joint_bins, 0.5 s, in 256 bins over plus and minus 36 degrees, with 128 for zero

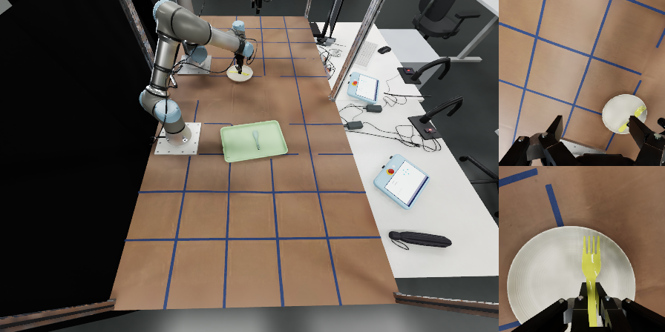R joints 138 -54 86 -124 -91 64, 360 223 52, 0 0 -100, -28 -96 1, 13. L joints -63 -87 -93 -93 90 7, 468 463 342, -4 -1 -100, 34 -94 0, 88. Camera 408 -1135 988, 1 50 -87, 100 -1 1

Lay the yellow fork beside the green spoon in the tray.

128 128 128 128 128 128 0 128 128 128 128 128 128 255
